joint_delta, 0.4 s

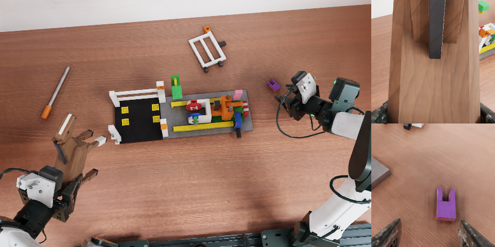R joints -22 115 50 16 -46 -43, 428 -286 51, 68 51 -53, 62 -78 5, 49. L joints 67 60 44 -79 64 97, 189 307 218, 80 -39 -45, -44 -90 0, 52. Camera 49 61 910, 33 -4 -94, -8 -100 1

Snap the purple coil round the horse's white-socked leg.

R481525529501478520499 L500500500500500500486
